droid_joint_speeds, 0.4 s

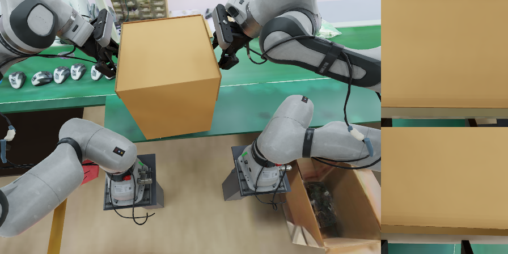R joints 52 -65 -20 -158 -5 121 -60, 275 -94 406, 18 46 -87, 96 11 26, 72. L joints -31 -62 29 -151 -3 99 77, 269 230 393, -2 -49 -87, -100 4 0, 72. Camera -259 38 965, 43 -4 -90, -9 -100 0

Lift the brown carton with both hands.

[-0.04, 0.01, -0.01, 0.02, -0.02, -0.04, -0.03, 0.20, 0.02, 0.02, 0.03, 0.02, 0.06, 0.00, 0.05, 0.19]
